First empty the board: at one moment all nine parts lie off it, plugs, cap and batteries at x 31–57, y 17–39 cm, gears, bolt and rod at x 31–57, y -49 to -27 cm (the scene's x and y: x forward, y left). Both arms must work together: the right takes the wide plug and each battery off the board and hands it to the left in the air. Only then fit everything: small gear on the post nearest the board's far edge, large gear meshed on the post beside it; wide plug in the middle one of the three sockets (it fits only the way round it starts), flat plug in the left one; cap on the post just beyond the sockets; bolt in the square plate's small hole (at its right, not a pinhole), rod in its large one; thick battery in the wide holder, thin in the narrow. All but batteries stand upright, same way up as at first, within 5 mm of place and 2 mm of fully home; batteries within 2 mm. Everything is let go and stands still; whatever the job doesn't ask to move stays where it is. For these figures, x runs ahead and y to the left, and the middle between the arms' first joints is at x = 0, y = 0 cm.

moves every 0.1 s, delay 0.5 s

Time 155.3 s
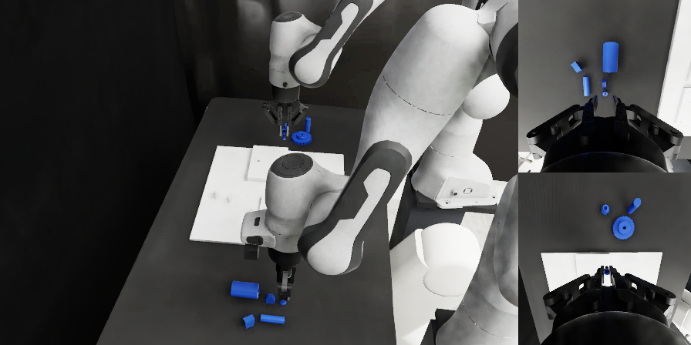C540 R519699525502600499599498488011e599558502 L511709402501600501513499599032e580558380

R515495452
R515495452
R515495452
R515495453
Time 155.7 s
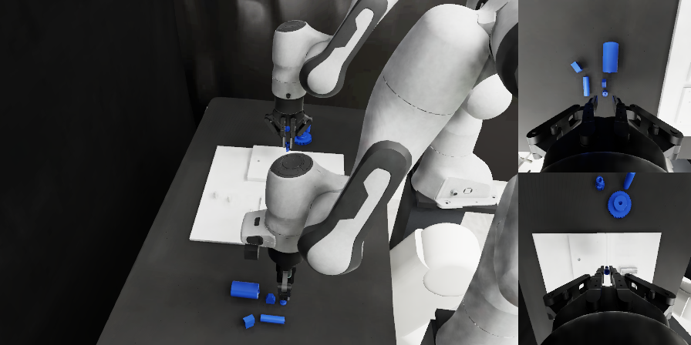C540 R520698511502600499599498488011e602557499 L511709402501600501513499599032e580558380

R514498453
R514500454
R514502457
R512510465
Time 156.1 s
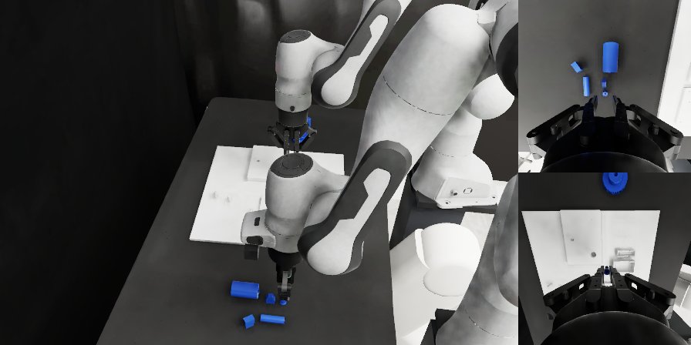C540 R522698497502600499599497488011e604556496 L511709402501600501513499599032e580558380

R511516474
R509520482
R508520488
R506519493
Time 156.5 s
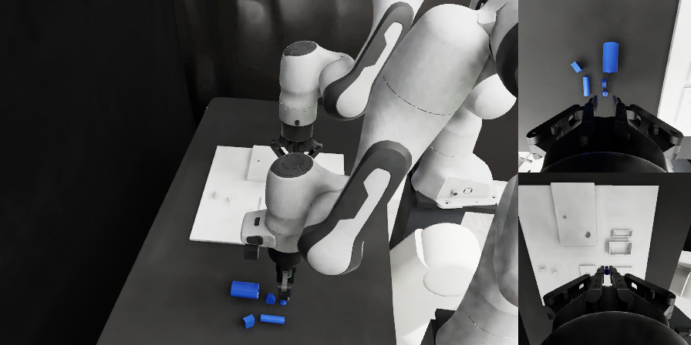C540 R524698481502600499599498489011e604556493 L511709402501600501513499599032e580558380

R505516496
R504514497
R504512497
R504511497
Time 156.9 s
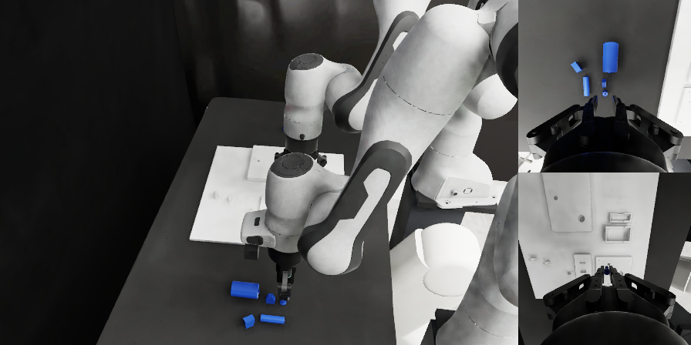C540 R525702475502600499599498488011e602557492 L511709402501600501513499599032e580558380

R504511497
R504510497
R503507497
R503504497
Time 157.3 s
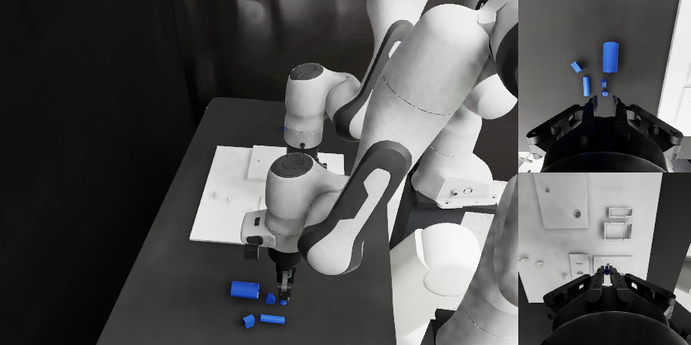C540 R525707475502600499599498488011e598558491 L511709402501600501513499599032e580558380

R503502497
R502500497
R502500497
R503500498
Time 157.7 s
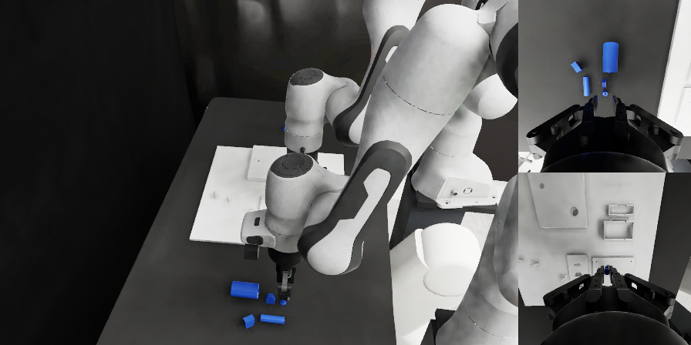C540 R526710475502600499599498488011e595559490 L511709402501600501513499599032e580558380

R503500500
R503500502
R503500503
R502500503
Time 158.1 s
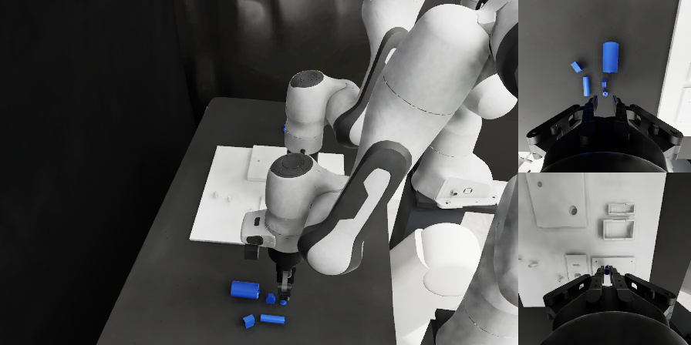C540 R526710474501600500599499488011e595559490 L511709402501600501513499599032e580558380

R501499502
hold
hold
hold
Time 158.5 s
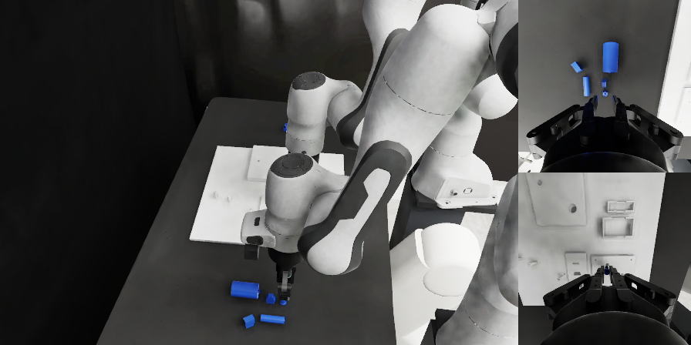C540 R526710473501600501599499487011e595559490 L511709402501600501513499599032e580558380

hold
hold
hold
R500500500
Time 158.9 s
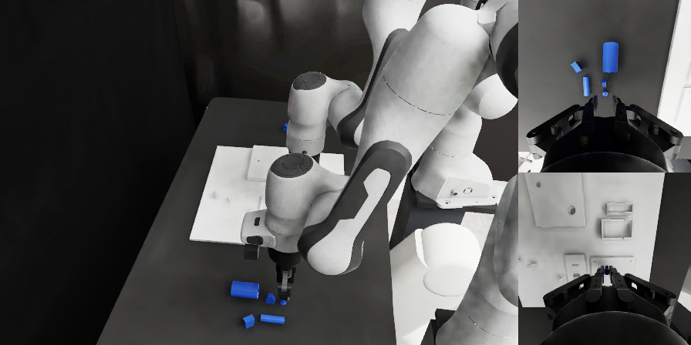C540 R526710474501600501599499487011e595559490 L511709402501600501513499599032e580558380

R500502501
R501504501
R501506501
R501507500
R500507500
R500508500
R499509500
R499509500
R499510500
R499509500
R499508500
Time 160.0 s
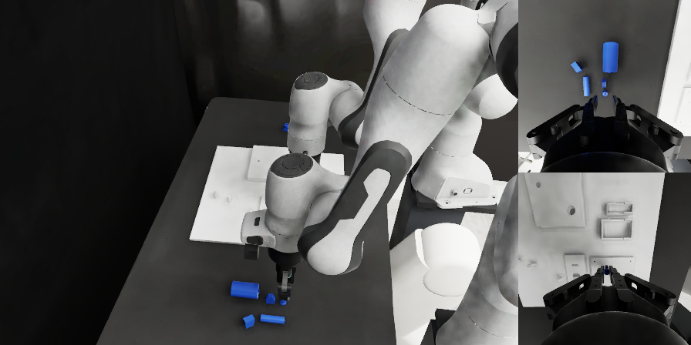C540 R527710474500600501599500487011e595559490 L511709402501600501513499599032e580558380

R499507500
R499506499
R499506499
R498504499
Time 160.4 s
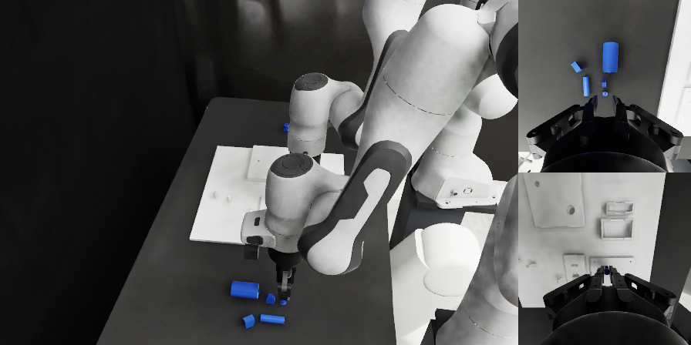C540 R527711474500600501599500487011e594559490 L511709402501600501513499599032e580558380

R498503499
R498503499
R498503499
R498503499
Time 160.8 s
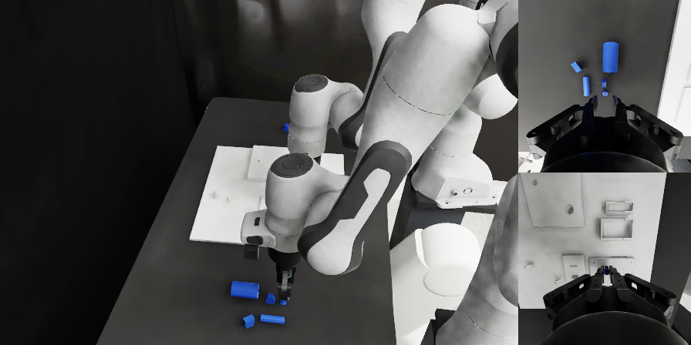C540 R527712474500600501599500487011e593559490 L511709402501600501513499599032e580558380

R498503499
R498503500
R498503500
R499503500
R499503500
R499503500
R499500500
R499498500
R499495500
R499493500
R499493500
R499493500
R500493500
R501493500
R501494500
R501494500
R501494500
